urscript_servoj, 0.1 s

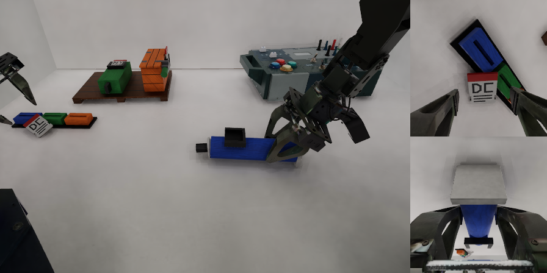R joints 21 20 51 80 25 40, 250 -94 25, 4 49 -87, -100 9 0, 43. L joints 34 23 32 -40 32 15, 350 442 57, 32 -18 -93, 73 -58 36, 55. Camera -111 29 324, 80 1 -60, 0 -100 -1
servoj([0.3611, 0.3534, 0.8904, 1.4034, 0.4430, 0.6919]) # right
rq_move(91) # right
servoj([0.5882, 0.3928, 0.5647, -0.6992, 0.5586, 0.2643]) # left
rq_move(48) # left

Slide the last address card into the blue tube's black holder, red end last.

rq_move(134) # right
servoj([0.5790, 0.3930, 0.5714, -0.6895, 0.5442, 0.2433]) # left
rq_move(46) # left
